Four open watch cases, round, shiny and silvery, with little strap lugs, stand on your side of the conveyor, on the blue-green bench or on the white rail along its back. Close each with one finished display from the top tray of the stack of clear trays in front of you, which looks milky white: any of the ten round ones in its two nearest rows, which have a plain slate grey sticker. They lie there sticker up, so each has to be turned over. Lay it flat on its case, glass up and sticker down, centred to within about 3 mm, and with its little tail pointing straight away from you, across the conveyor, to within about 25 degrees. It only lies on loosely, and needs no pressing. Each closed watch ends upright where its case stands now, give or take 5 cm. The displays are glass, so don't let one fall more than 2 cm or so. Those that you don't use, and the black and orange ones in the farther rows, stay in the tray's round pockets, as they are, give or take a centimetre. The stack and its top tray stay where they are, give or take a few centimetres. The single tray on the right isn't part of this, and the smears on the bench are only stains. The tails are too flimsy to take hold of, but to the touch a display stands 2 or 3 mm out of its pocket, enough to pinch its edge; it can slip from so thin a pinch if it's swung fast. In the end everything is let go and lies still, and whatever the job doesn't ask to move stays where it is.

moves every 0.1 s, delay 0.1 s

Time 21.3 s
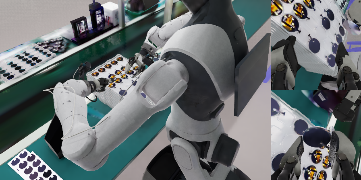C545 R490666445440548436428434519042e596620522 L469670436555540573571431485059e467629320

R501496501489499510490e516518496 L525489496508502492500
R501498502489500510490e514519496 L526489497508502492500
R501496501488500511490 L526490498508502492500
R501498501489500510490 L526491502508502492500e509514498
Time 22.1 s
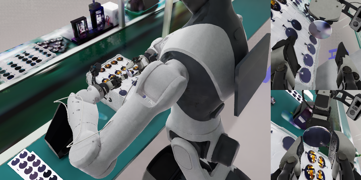C545 R491663444433511426446424537041e603631519 L486663438564513576556425465059e471635319

R499501500497500504490 L511500511504501496500
R499501500498500503490 L509500509503501497500
R500500499498500502490 L507500507503501497500e507516507
R499500500498500501490 L506501506e508515506
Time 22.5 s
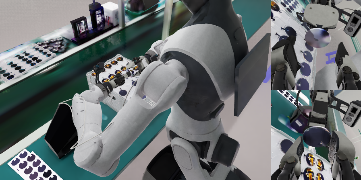C545 R491663444433505426450423540041e602632519 L490663442566505575551424460059e473641322

R499500500498499501490 L504500505501500498500
L504500504502500498500
R499500500498500501490 L504500504
R499499499498500502490 L505501505501501499500
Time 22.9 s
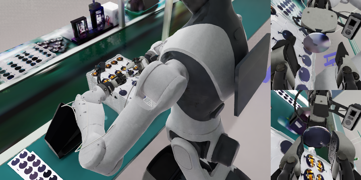C545 R491663444434502425451423541041e602633518 L491663444566501575549424458059e475645324

L504501503
L502501501
Le504504501
Le504504500
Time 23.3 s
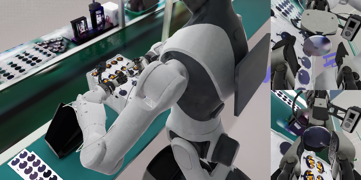C545 R491663444434501425451423542041e602633518 L492663444567500575548424457059e475646325

hold
hold
hold
hold
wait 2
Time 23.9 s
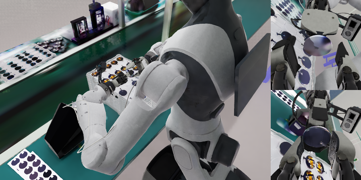C545 R491663444434501425451423542041e602634518 L492663444566501575549424457059e476647325

hold
L500500500500500499470
L500500500500500499470
L500500500500500500481
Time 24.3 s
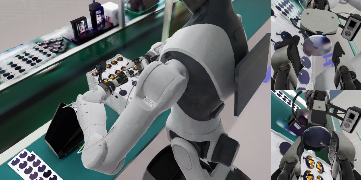C545 R491663444434501425452423542041e602634518 L492663444567500575548424457045e476647325

L500500500500500500489
R500500501500500500514 L500500500500500500489
R500500501500500500514 L500500500500500500489
R506500507499501500515 L495502492497500503490
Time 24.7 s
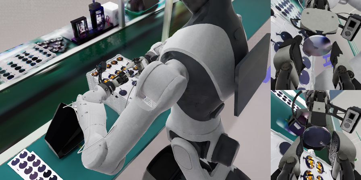C545 R491663444434501425452423542052e603633518 L492663444566500575548424457042e476646324

R511500514498501499508 L489505483494500506490e499488487
R513501518492502495500 L487506478493500508490e499484484
R512501518487503491500 L488507476492500508490
R512502518485504490500 L489510475491501509490
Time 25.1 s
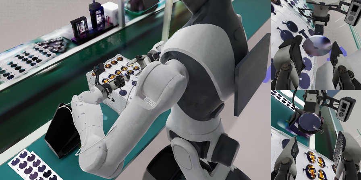C545 R495662450432496427448432552059e607632518 L488666436566515574556425465042e475640319

R512501519485504491500 L489511475490501510490
R512502518485503491500 L490511475490501510490
R511502518485503491500 L490511475491501510490
R510502519485504491500 L490512475491501509490e500476487
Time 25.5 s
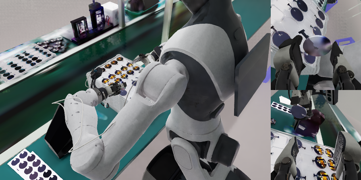C545 R499662458427489432443453568059e614632518 L483671426564534569566429474042e473629313

R510502520485504491500 L490512475491501509490e500475488
R511502519485503490500 L491512475491501509490
R511502519486503490500 L491512475490500510490
R511502519486504491500e517499495 L492513475490500510490
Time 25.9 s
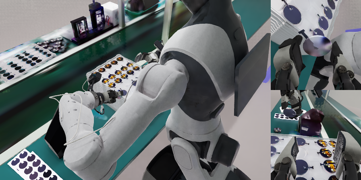C545 R503662466422486439442478579059e619631517 L479676415558551564575436484042e472615309

R511501518485504491500e517499495 L493513474490501509490e492452502
R511502518484504491500 L492514474490502509490e489444510
R510502518485503491500 L490513474490502510490
R510501518485503491500 L494515473490502509490e494454515
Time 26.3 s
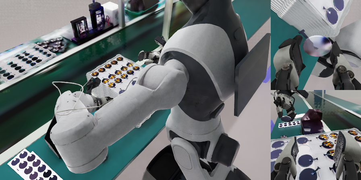C545 R506662473417483447445504584059e625629515 L475681406551566555583445491042e470596311

R511501518485503490500 L494515473490501509490e498463512
R511502517485503490500 L493515473489501509490
R510502518486504491500 L493513475491501509490
R511502517485503491500 L492513476491501509490
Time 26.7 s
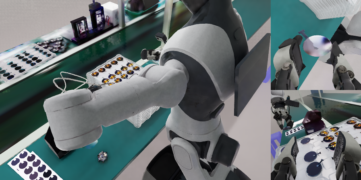C545 R510662481412484455452530583059e630626514 L472687395541580544589455497042e469583315

R511501517485503491500 L492513475491501509490
R510501518486503491500 L493513476491501509490
R510500518485503491500 L493514476491501509490
R510500518485504491500 L493514476491501509490
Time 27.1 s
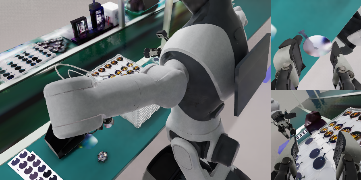C545 R513662488409486462460552576059e634623513 L469693386531589533594466501042e470577317

R511501517486503491500 L494515476490501508490
R511500517485503491500 L495516476490501508490
R510500518485503491500 L494516478491501508490
R511500517486503491500 L495517478491501508490
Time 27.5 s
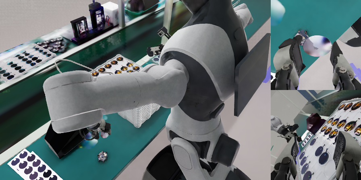C545 R517663496405492470474575561059e639618511 L465700375518597518598481504042e469576318

R511499518486504491500 L495519479491501509490
R511499517489503494500 L498519483493501507490
R509499515494501497500 L499516488495501504490
R508500514496501497500 L499514491496500503490
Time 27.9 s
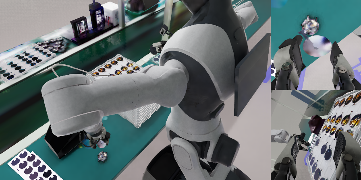C545 R521663502403497474484586549059e643615509 L462707368508599508600492504042e468579318

R507499512496501497500 L497511493497500503490
R505499510497501498500 L498509494497500502490
R504499508 L498507495498500502490
R504499506498501499500 L498506497499500502490
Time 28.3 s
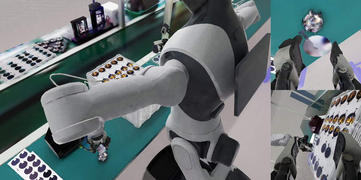C545 R523663507403499476488589545059e644614508 L462711364503600503600496505042e467584317

R503499506 L498505496498500502490
R503499505499500499500 L499505497
R503499505499500499500 L499505497499500501490
R503499506499501499500 L498505497499500502490
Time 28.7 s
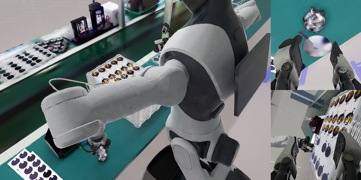C545 R524663509403500476490590542059e645613507 L461713363501600501600499505042e467586316

R502499504 L498503498
R501500502
hold
hold
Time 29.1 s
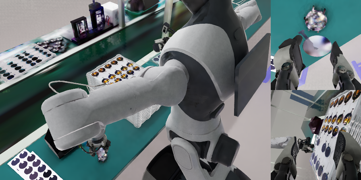C545 R525663510403500477491590542059e645613507 L461714362500600500600500505042e467590314

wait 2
L500512503
L500521504
L502519504
L501516504
L500514504
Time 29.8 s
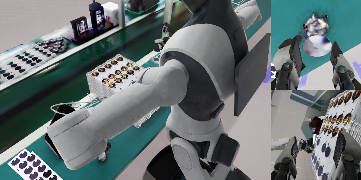C545 R525663510403500477491590542059e645613507 L460722363500600500600500504042e470601310

L501513505
L500509504
L499506504
L499506502
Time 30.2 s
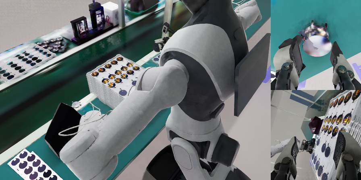C545 R525663510403501477491590542059e645613507 L460726364500600500600500504042e475612306

L500506502
L500506502
L500504501
L500504500
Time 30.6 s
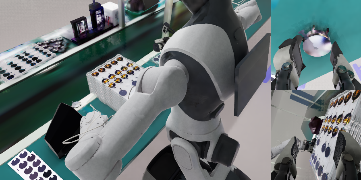C545 R525663510403501477491590542059e645613507 L460728365500600500600500505042e477616305

L500504500
L500503500
hold
hold
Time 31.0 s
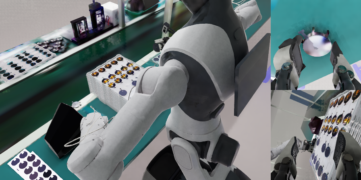C545 R525663510403501477491590542059e645613507 L460729365500600500600500505042e477618305

hold
hold
L501500500499500500519
L500499500499500500519
L501489504500501500513
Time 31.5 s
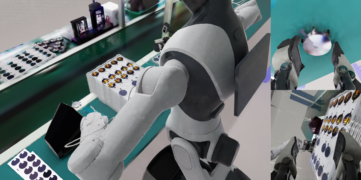C545 R525663510403501477491590542059e645613507 L460729365500600499600500505056e476616305

L502479506500502500500
L503466512500505500500
L505457516500507500500
L506454522500508501500
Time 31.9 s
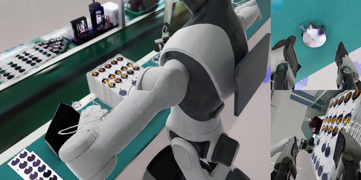C545 R525663510403500477491590542059e645613507 L462719368501600500600499501058e473609307

L507455525500509501500
L509459530501508501500
L508462532500508501500
L510469535502507500500e514570496
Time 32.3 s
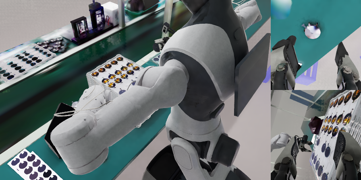C545 R525663510403500477491590542059e645613507 L465702377500600497599499488058e470604310

L509473540505506500500e499546514
L508478531502508501500
L508482528501508500500
L508484525500508500500
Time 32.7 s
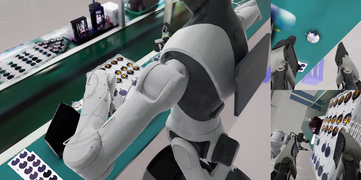C545 R525663510403500477491590542059e645613507 L469692390501600500598499479058e470622313

L505485524500508502500
L506486524500508502500
L507487525500508501500
L507488525500508501500
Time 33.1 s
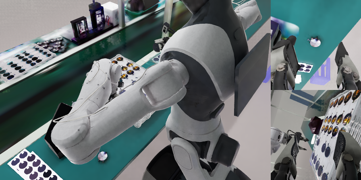C545 R525663510403500477491590542059e645613507 L474687401501600499594499467058e460617325

L508489525500507501500
L509490526500507501500
L509492526500508501500
L509493525500508501496
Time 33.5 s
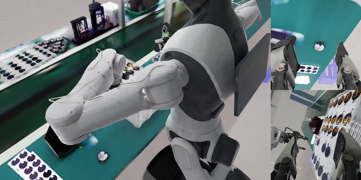C545 R525663510403500477491590542059e645613507 L477683412501600500590499457058e453614338

L510494525500508500500
L511494525500508500500
L511495525500507501500e493490535
L511496525499507501500e495489535
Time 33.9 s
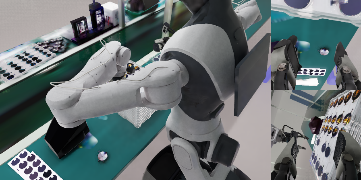C545 R525663510403500477491590542059e645613507 L482681422501600500585499447055e450612351

L511497525499508501500
L512498525500508501500
L512499524500507500500
L512499523499507500500e502485533
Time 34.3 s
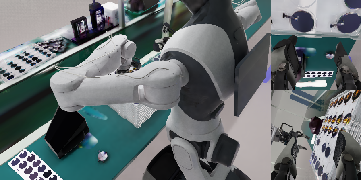C545 R525663510403501477491590542059e645613507 L487680433501600500579500439055e449609365

L513499524499508501500e503480534
L511499524500508502500
L513501524500507501500
L514502523500507500500
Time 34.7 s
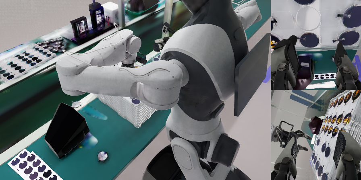C545 R525663510403501477491590542059e645613507 L492680443500600500572500430055e451605378

L514502523500508500500e510484531
L514503523500507501500e511480532
L511502523499507502500
L514503522499508501500
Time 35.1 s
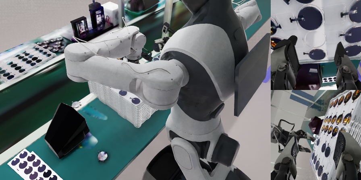C545 R525663510403501477491590542059e645613507 L498681452501600500565500424055e454602388

L515504522500507501500
L510503513500504500500e511483519
L508502510500505500500e511479516
L503501512500506503500
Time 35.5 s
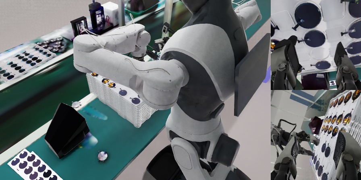C545 R525663510403501477491590542059e645613507 L503683460501600500557499418055e459599398

L507502511500506501500
L506502509500505501500
L504502508499504501500e510488512
L504502506499503500500e510485511
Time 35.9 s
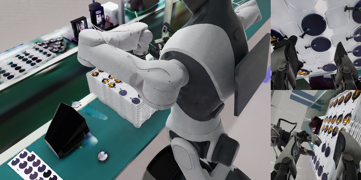C545 R525663510403501477491590542059e645613507 L506684463501600500551499414055e462597402

L500500505500502502500
L502501504500503501500
L503501505500503501500
L502501505500503501500
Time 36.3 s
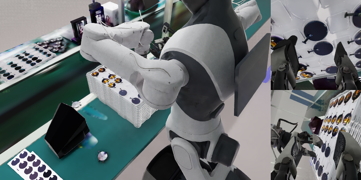C545 R525663510403501477491590542059e645613507 L507684466500600500548500412055e465594405

L502501503e505494505
Le503494503
hold
hold
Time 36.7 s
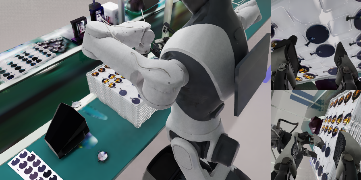C545 R525663510403501477491590542059e645613507 L508684467500600500546500411055e467593407

hold
L499506499500498500500
L499512498500497500500
L499514498500497500500
L499510499
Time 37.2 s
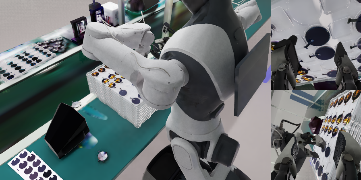C545 R525663510403501477491590542059e645613507 L508688466500600500549500413055e466595407

L500508499499498500500
L500507500
L501507499500498501500
L501507499500498501500
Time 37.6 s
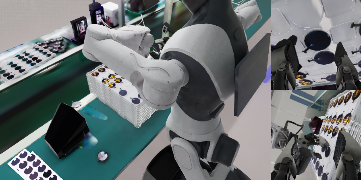C545 R525663510403501477491590542059e645613507 L507691467500600500552500414055e467596407

L501505499
L500505500
L500505500
L500504499
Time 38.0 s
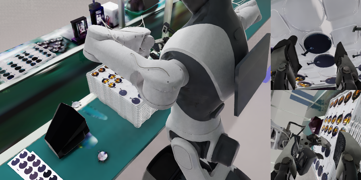C545 R525663510403501477491590542059e645613507 L508693466500600499552500414055e467597408

L500501500
hold
hold
L500500500500499500488
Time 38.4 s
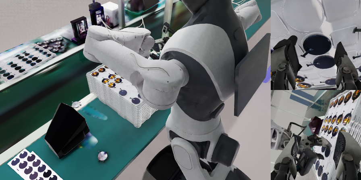C545 R525663510403501477491590542059e645613507 L508693466500600499552500414055e467598408

L500501500500499500488
L500501500500500500488
L500500500500500500493
hold
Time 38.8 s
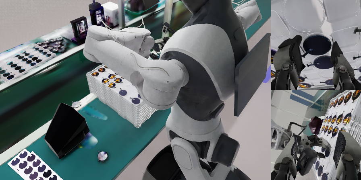C545 R525663510403501477491590542059e645613507 L508693466500600500552500415042e467598408

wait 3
L500500500500500500488
hold
L500500500500500500489
L500500500500500500489
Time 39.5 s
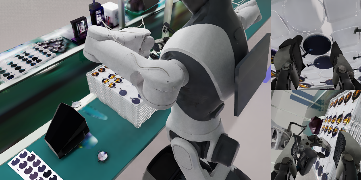C545 R525663510403501477491590542060e645613507 L508693466500600500552500415041e467597407

L500500500500500500489
L501496500
L501491500
R499500496500497500500 L501484502507502496490
R498500491500495500500 L500479503514503492490
R496499489500494501500 L499478502516503492490
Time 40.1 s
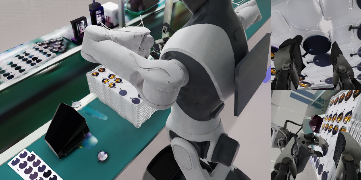C545 R525663508403501474490590541059e645613507 L509689466504600506551503414041e464596404

R496498487499494501500 L500479502516504492490
R496498486499494500500 L501481502516504491490
R497498485500494500500 L500482502515503491490
R497498485500494501500 L501485501515503491490
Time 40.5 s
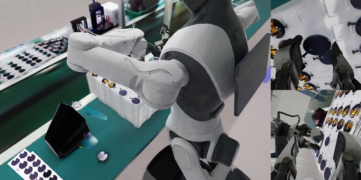C545 R524663503406501465486591540059e643614509 L509680468519593531547519414041e455596387

R498499485500493501500 L501486501515504491490e486517463
R498499485500493500500 L501487500515504491490e488520463
R498499486500494500500 L502487501516503491490
R498498486500494501500 L502488501515503491490
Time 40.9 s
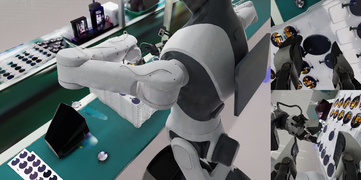C545 R524663497410501457483591538059e642615509 L510675469531582547545531416041e450601374

R499498484500494501500 L502488501515503491490
R499498485500494500500 L501489501515503491490
R499498484500494500500 L501490501515504491490
R497498485500494501500 L501492501515503492490
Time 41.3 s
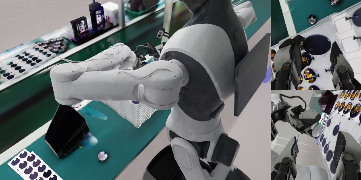C545 R524663491414501449479591537060e641616510 L511669470545562564545546424041e449607361

R497499484500494501500 L500493501514503492490e502521479
R497499485500494500500 L501494500514504491490e503522482
R496499485500493500500 L500493502515503491490
R494498486500493501500 L500496501515503491490
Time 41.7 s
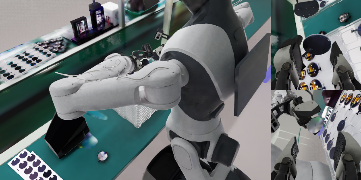C545 R523663484419501441476591535060e638618511 L513665470556540573548557433041e450615355

R493498487500494501500 L500497501514503491490
R492498487500494500500 L500499501514503492490
R491499487500494500500 L501499501515503492490
R488498487500494501500 L501502500510503494490
